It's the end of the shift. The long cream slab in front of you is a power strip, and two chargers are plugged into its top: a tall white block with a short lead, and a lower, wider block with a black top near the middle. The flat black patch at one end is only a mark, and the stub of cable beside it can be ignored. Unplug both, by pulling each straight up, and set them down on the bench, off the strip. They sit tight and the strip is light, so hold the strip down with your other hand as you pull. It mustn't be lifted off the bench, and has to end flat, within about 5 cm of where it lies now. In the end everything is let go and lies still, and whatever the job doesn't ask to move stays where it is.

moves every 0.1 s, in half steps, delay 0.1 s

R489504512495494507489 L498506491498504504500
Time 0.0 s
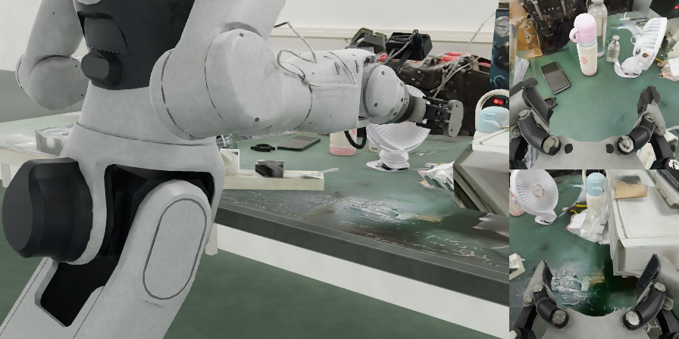C514 R575544525562528574577501436121e490517415 L516536632581527552554500416120e400529554

R480508525489490512489 L496510483499508508500
R467504541483482517476 L492516472498512513495
R459506551480478523482 L490522467497514515495
R459502556480478523472 L487524461497516518492
R460500558481478521481 L488526458496518520495
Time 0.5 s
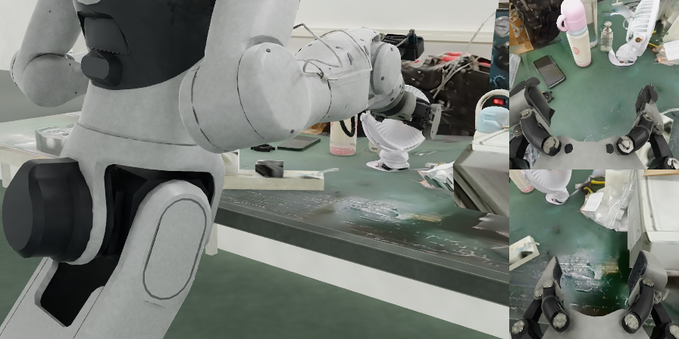C514 R567549532546548575584505445092e498522418 L515540627582536544546503411115e397528555

R460500558483478523472 L489526457496518520493
R460502558481478524481 L488526458496518520495
R462506557480478523473 L489526457496518520493
R463508558480476523482 L488526458499518520500
R462510557481478524477 L488526455497518518494
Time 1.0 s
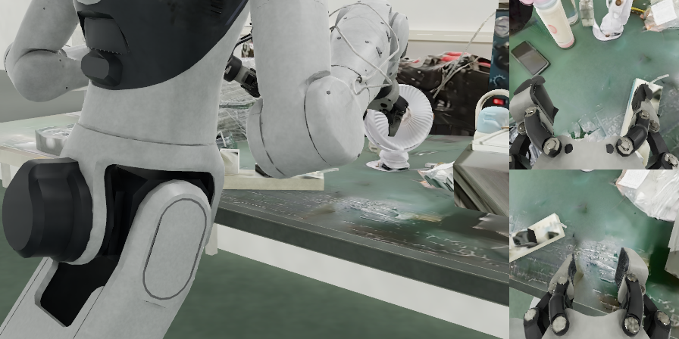C514 R555552545518569570591516461052e515532433 L512547616580552530531507405106e392526559

R463512558480478523486 L488526455496518520500
R460516558480478523482e586500579 L488526458496518520494
R460518558481478524488e589490576 L489522459497518518495
R465526551477478522486 L490522458497518518493
R463526553477478522491 L489524457497518518495
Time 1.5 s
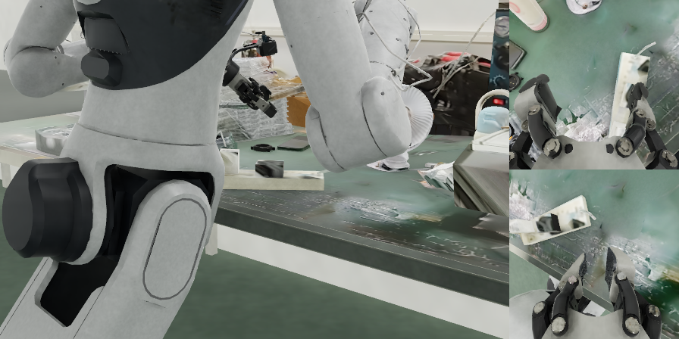C514 R544557558488582556592531475024e533533453 L508554605573566516515507401097e390524564

R459526556478478524490e582462577 L489524457496518520493
R465530551477478522494e578454578 L489524457496518520495
R469534550476478521493 L492522460497520518494
R465532551477478522500 L490524461497518518500
R478518532488486513500 L493514477499510511500
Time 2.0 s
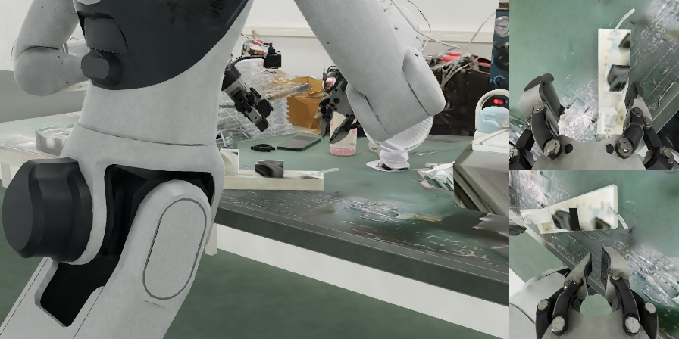C514 R533564571459585534587547485010e548526473 L505561595562578502498504400088e391524569

R484516527488490510500 L495512478498510510495
R477520528486488515500e517466559 L493514477498512510495
R476520531488488513500e514464565 L495514478498510510500
R491514521490492506500 L496510483499508508500
R490510516492494507492 L497508487500506506500e501494526
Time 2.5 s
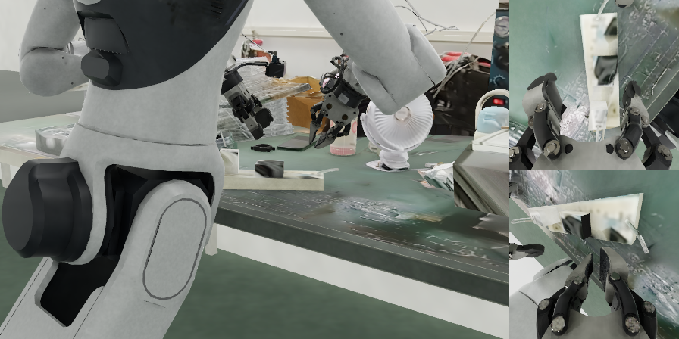C514 R527569577447582520582556488008e552519488 L503564589555584496490502401083e393524572

R489508515492494507492 L498508489500506506500e498490528
R488510513492494507500e510470533 L496508493500504506500
R492508512494494505500e515466529 L498506491498504504500
R498508510496494501500 L496506493
R495506510495496504500 L496506493501504504500e500490524
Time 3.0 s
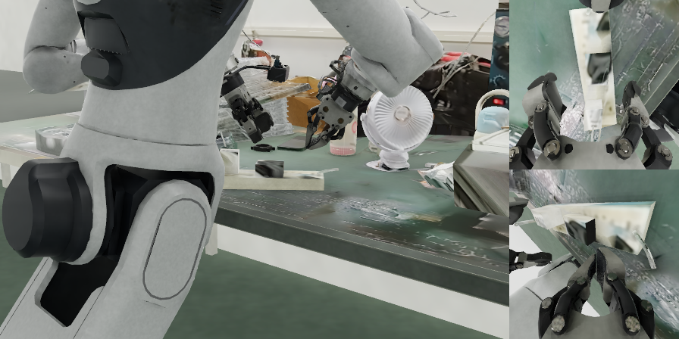C514 R524571581441580512579560489000e552514497 L503566586551586493486500401083e394523576

R491506511495496507500 L496506493500504506500e499488530
R494506508495496504500e505474525 L499504496
R497502505e512476514
R506504500
R504502499
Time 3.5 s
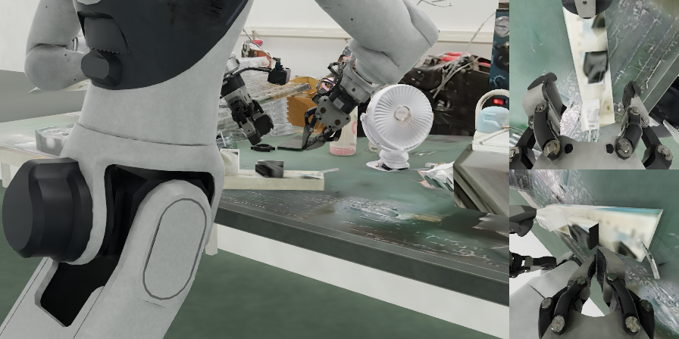C514 R523572583438578508578562490000e552510502 L502567585549587492484500401083e394522579

hold
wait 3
R494516502 L509518498
R489530502 L520536496500502500500
R482540500500502500500 L525552492
R482540500e495500507 L522552495
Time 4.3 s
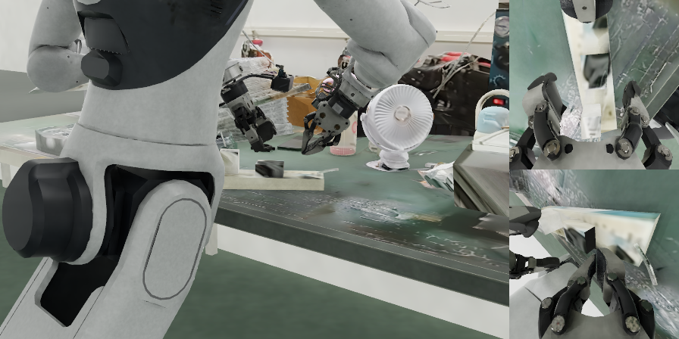C514 R522575583439579508578562490000e551510502 L504571585549587492484500401083e395523579

R482536500e497494508 L516546494498504501500e515506503
R493524498 L512528495e511502506
R493518501 L506522498500502500480
R493516501 L502522499502500499480
R492518499 L500524497500500500486
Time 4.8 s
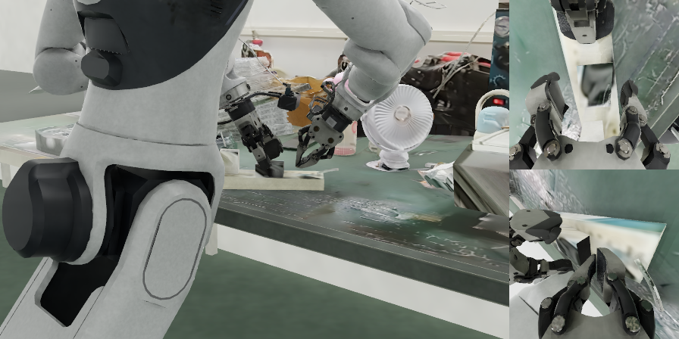C514 R519582584439578509578562489000e550510504 L508581585549587492482501402071e399525579

R492516499 L500520494
R493510501e505490506 L502512496
R496510498e507488505 L502504496499500498460
R507514496 L503500497499500498460
R506518495 L500500500500500500460
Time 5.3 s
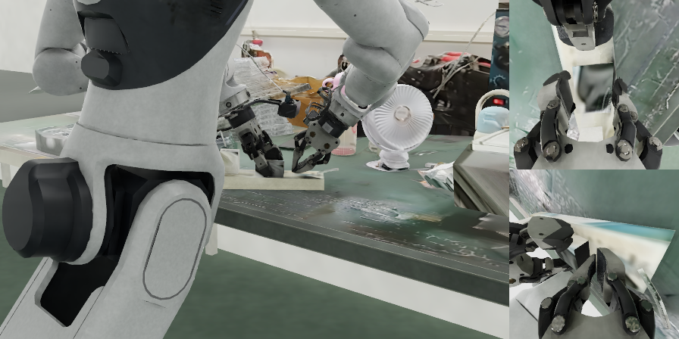C514 R517585584438578509577562489000e550509505 L508584584549587491482500402051e399525578

R503514497 L500500500500500500460
R500512497 L500500500500500500460
R502512496 L500500500500500500460
R500512494
R500512494
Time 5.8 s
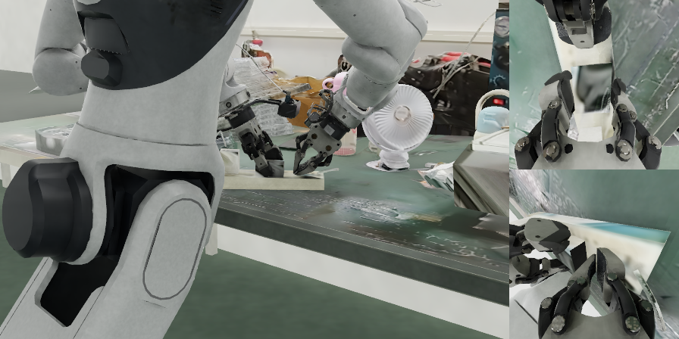C514 R518586584438578509577563490000e549509506 L508584584549587491482500402048e399525578

R500512494
R500512494
R500512494
R500512494
R500512494
R500512494
R500512494
R500512494
R500512494
R500512494 L501498502
R500512494 L504494502
R500512494 L504492502
R500512494 L506490500
R500512494 L506488500
R500512494 L504486502
R500512494 L506482500
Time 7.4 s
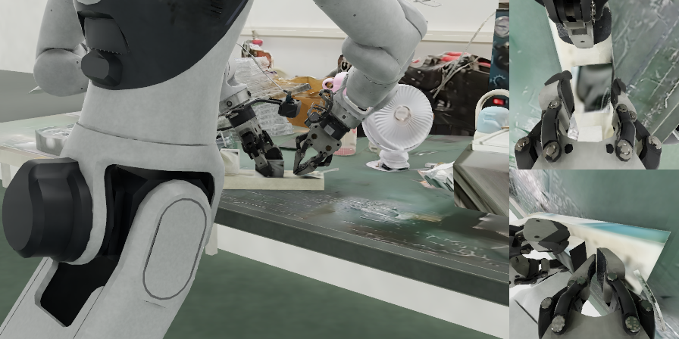C514 R518586584438578509577563490000e549509506 L508584584548587491482500402048e399525578

R500512494e507492502 L506480500
R500512494e507490502 L504472502
R505514490 L503470500
R505514490 L503474500
R505510493 L500480500
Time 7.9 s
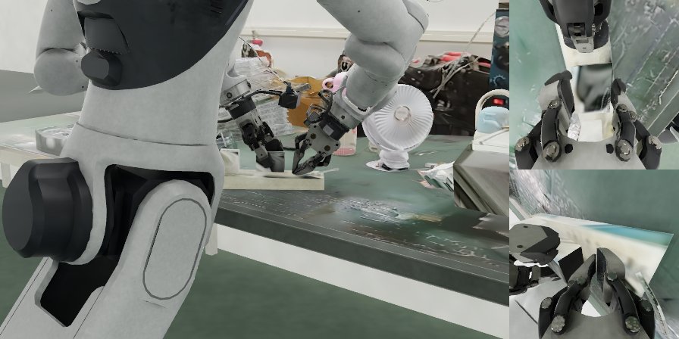C514 R517586584438577510577563490000e550508506 L508579584548587491482500402048e399525579

R505508493 L500482500
R503504492 L500482500
R503502495 L499482498
R502500496 L499482498
L502488499
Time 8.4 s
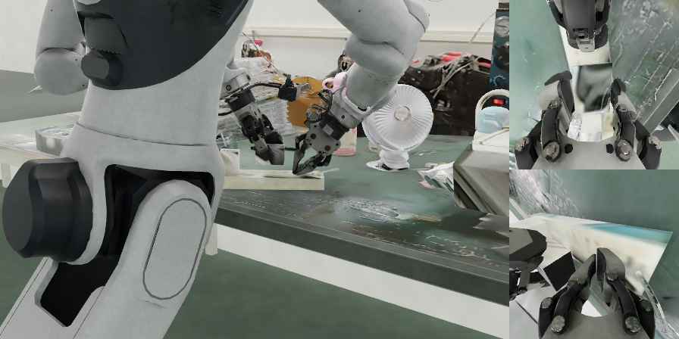C514 R518586584438578510577563489000e550507506 L508575585548587491482500402048e399525580

Re508490501 L502494499e498494513
Re507490502 Le498494513
hold
L502498496
L502496496
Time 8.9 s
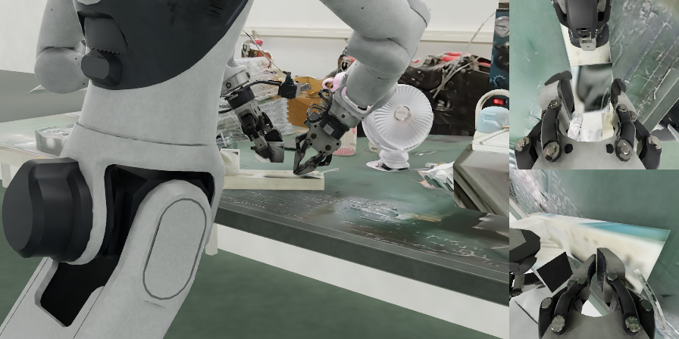C514 R518586584439579509578562489000e551506506 L508574585548587491482500402048e399524581

L500498497
hold
hold
hold
hold
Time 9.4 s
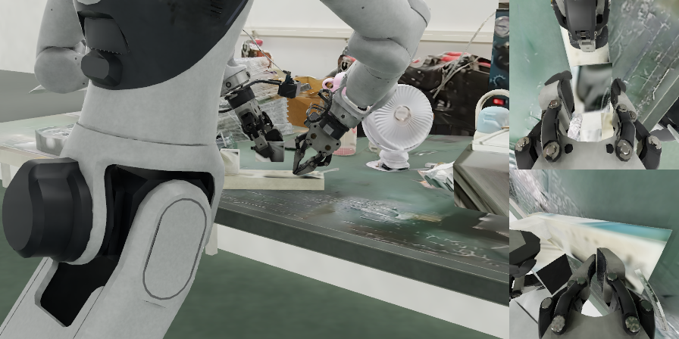C514 R518586584439578509578562489000e551506506 L508574584549587491482500402048e398524581

L497500527500496500490
L495502552500494500490
L491504576503492500490
L493504580500490500490
L493502580500490500490
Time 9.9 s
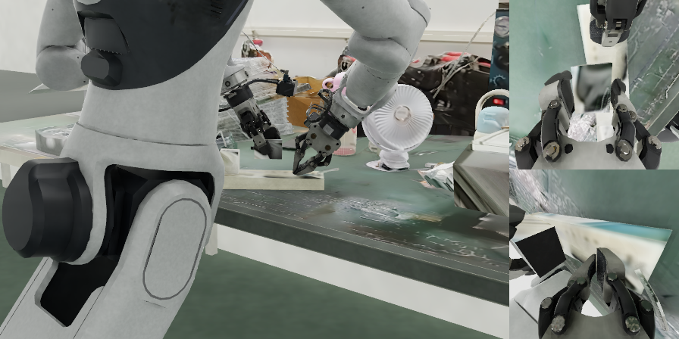C514 R518586584439578509578562489000e551506506 L507574592549587492485500401048e398523583

L493502580503490500490
L493504580503490500490
L493504580500490500490
L495502552
Re507488502 L497518545501494502490
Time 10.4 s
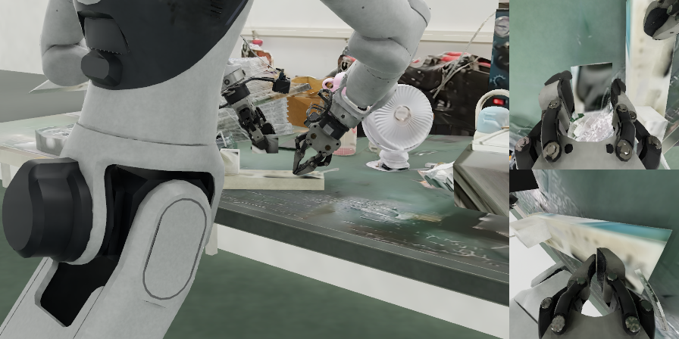C514 R518586584439578509578562489000e551506506 L505575612550587497494499400048e399521588

Re507488502 L496536548500496500490
L493542551500494500490
L495550531
L499558511
L499550498
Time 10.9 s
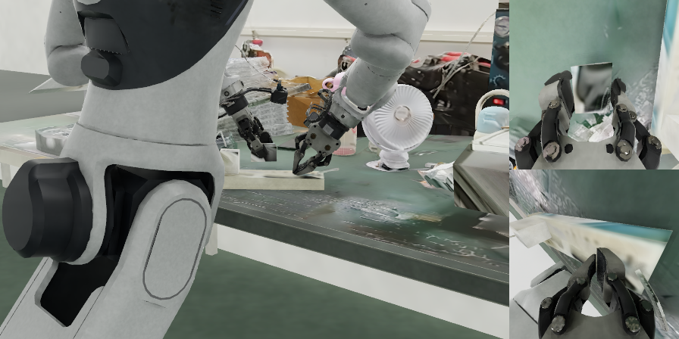C514 R518586584439579509578562490000e552505507 L504584622550587499498500400048e401521589

L499532498
L500514500
L502508499
L502504499500500500523
L502502499500500500523
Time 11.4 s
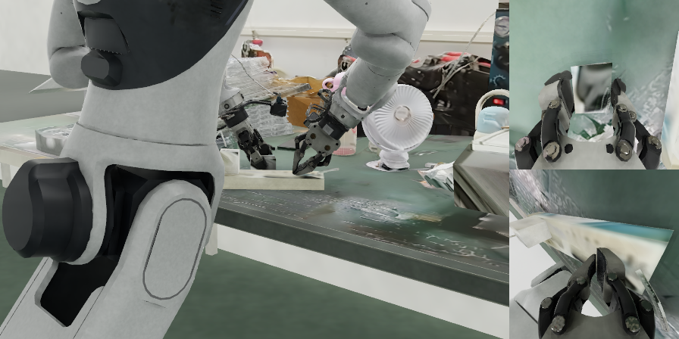C514 R518586583439578509578562489000e552505507 L504590622550587499498500400049e402522588

L502500499500500500520
L502500499500500500505
L500502500
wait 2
L500474500
L500448500
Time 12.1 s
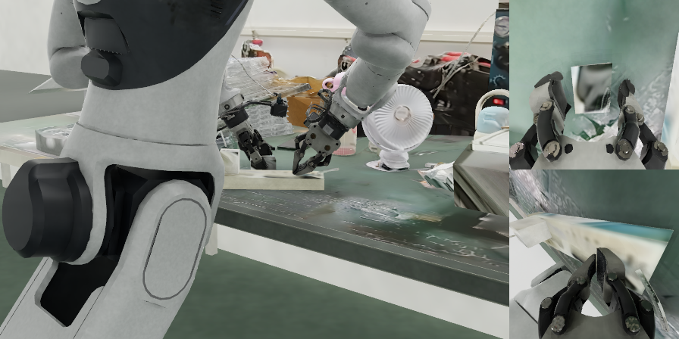C514 R518586583439578509578562489000e552505507 L504590622550587499498500400069e402522588

R498494501 L497430497
R498490501 L493434492
R496488501e513486500 L492444491
R494486502e511486501 L492456494
R496486501 L489468491
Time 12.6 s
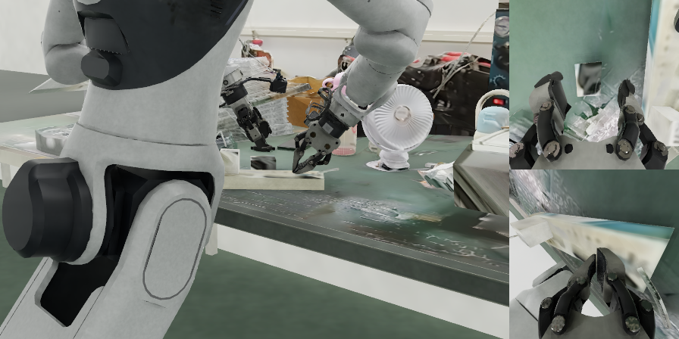C514 R518585583439579509578562489000e553504507 L503575620550587499498500400069e399520590

R491484502 L490476488
R487484503 L491482489
R490486503 L492486491
R491488505 L492488494
R491488505 L492488494
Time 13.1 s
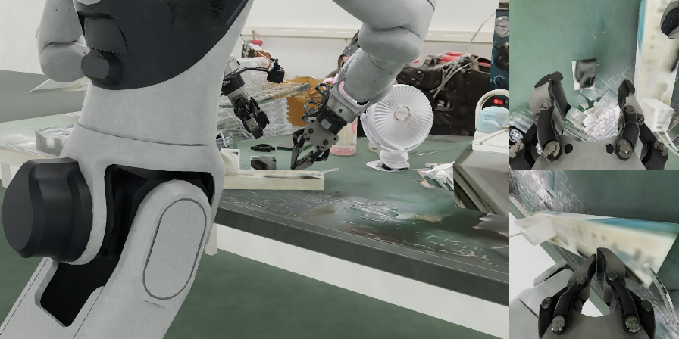C514 R517583583439579508578561489000e554502506 L502570617550587499498500400069e396518590

R491486505 L492488494
R491486505 L493488492e488486510
R494488505 L495492494e490484513
R493490504 L496498498
R495492504
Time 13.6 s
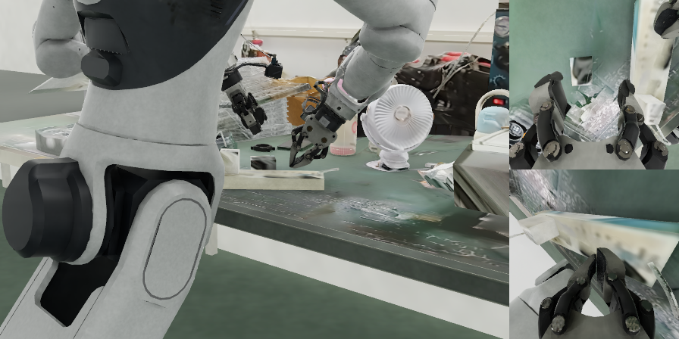C514 R516582583439579508578561489000e555502506 L501567616550587499498500400069e394516591

R495492504
R495492504
R495494504
R497496503
R498498501
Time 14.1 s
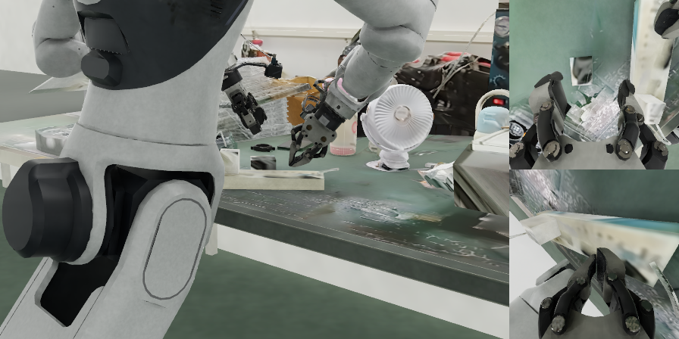C514 R516581584439579509578562489000e555502506 L501567616550587499498500400069e394516591

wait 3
R487500503 L486500478500504500500
R475500505 L473500457500508500500
R466500506 L463502442500510500500
R466504503 L461502439500510500500
R467504502 L461502439501510502500
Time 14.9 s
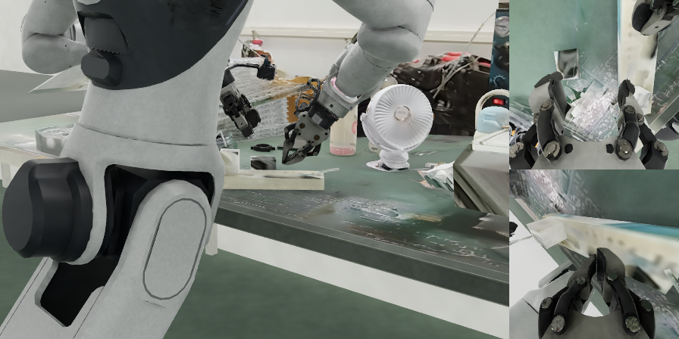C514 R511580585439578509578562489000e554502507 L496567607550587496493500400069e388513588

R463504503 L459504440501510502500
R460504505 L459506437498510501500
R459506504 L461508439498510501500
R463510503 L475532458500506500500
R469512500 L486550475
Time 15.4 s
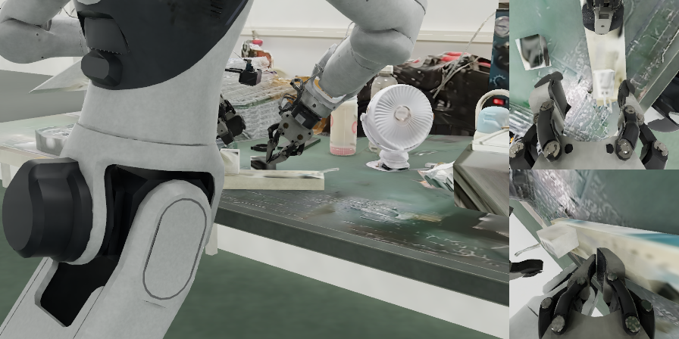C514 R503581587439578509578562489000e551503509 L487569593549587493485500401069e378508583

R474512501 L490552482498502501500
R486510499 L495528488
R490510498 L499524496498500501481
R493512498 L503526500500500500481
R492512499 L503528500500500500487
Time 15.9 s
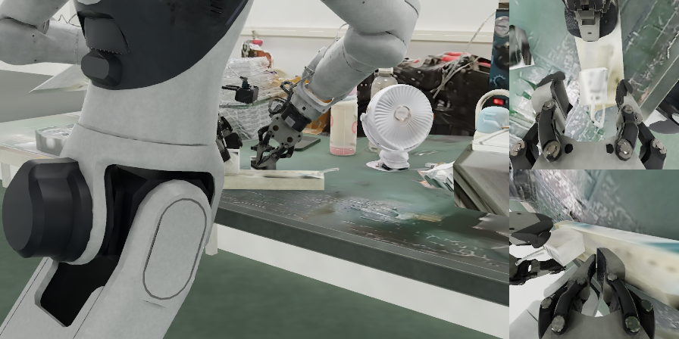C514 R498582587438578509577562490000e549504510 L485578590549587492484500401059e378509580

R494512500 L503522500
R496510498 L503514500
R497514497 L501506502500500500460
R502516496 L500502500500500500460
R503520495 L500502500500500500460
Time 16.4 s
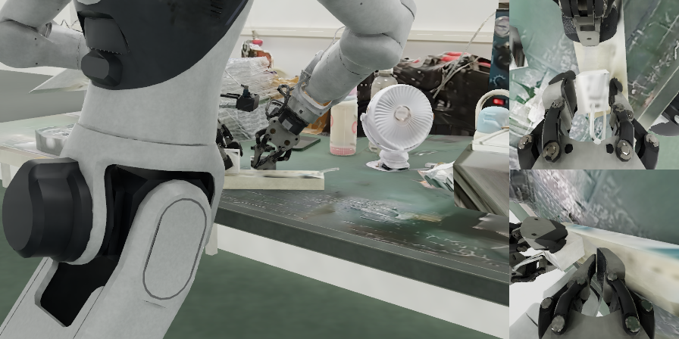C514 R497584588438578509578562489000e548505511 L486582590549587492484500401040e379510579

R503520495 L500502503501500502464
R500514497 L500502503501500502464
R502512496 L498502504500500500464
R502512493 L498502504
R502512493 L498502504
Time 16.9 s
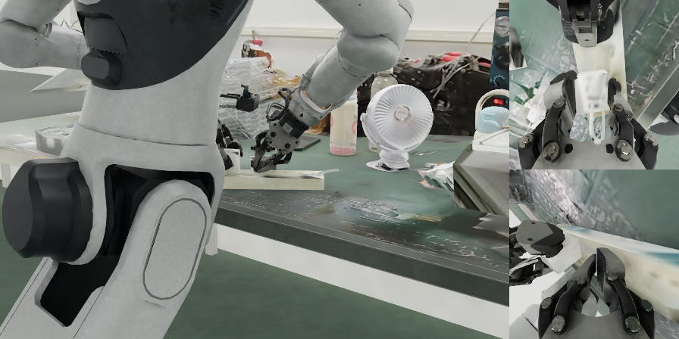C514 R497585588438578509577563490000e547506511 L486582589549587491483500401036e379510579

R502512493 L498502504
R502512493 L498502504
R502512493 L498502504
R502512493 L498502504
R502512493 L498502504
R502512493 L498502504
R502512493 L498502504
R502512493 L498502504
R502512493 L498502504
R502512493 L498502504
R502512493 L501498504
R502512493 L502494506
R502512493 L504492505
R502512493 L504488505
R502512493 L504484505
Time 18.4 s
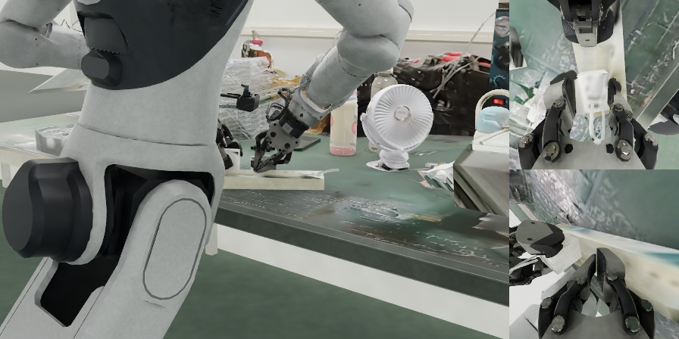C514 R497585588438578510577563490000e547506511 L486581589549587491484499401036e379510579

R502512493 L505478503
R503512492 L505470503
R503512492 L504468502
R503512492 L504474502
R502508493 L501480502
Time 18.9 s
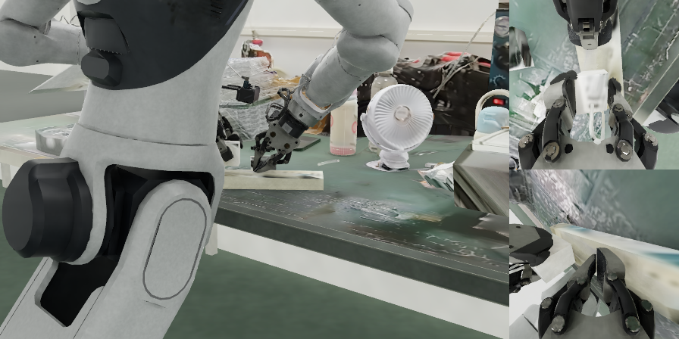C514 R496585588438578510577563490000e547506511 L486577590549587491483499401036e378509580

R502506493 L498484501
R502504496 L498482501
R502502496 L498482501
R502500496 L500484500
L500492500
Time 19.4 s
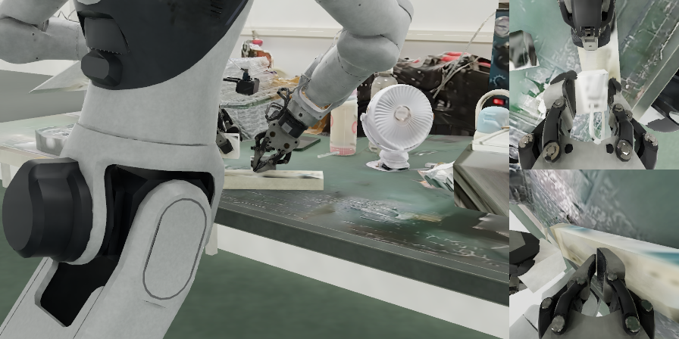C514 R496585588438578510577563489000e547506511 L486573590549587491483499401036e377508581

hold
hold
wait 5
R513480497500498500514 L498500523500496500490
R527462495500498500506 L499502545500492500490
R541450489500500500513 L498508565501488502490
